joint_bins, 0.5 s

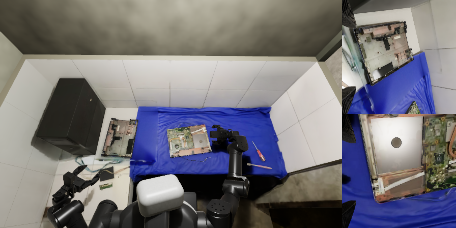R joints -33 -31 6 -55 42 -20 69, 574 -362 68, 36 33 -87, 93 -2 37, 92. L joints 33 8 60 -141 0 45 -76, 269 445 241, 75 -30 -59, -38 -92 -2, 92. Camera 80 -48 1343, 47 1 -88, 2 -100 0

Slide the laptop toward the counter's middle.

124 125 134 136 128 120 126 255 128 128 128 128 128 128 128 255
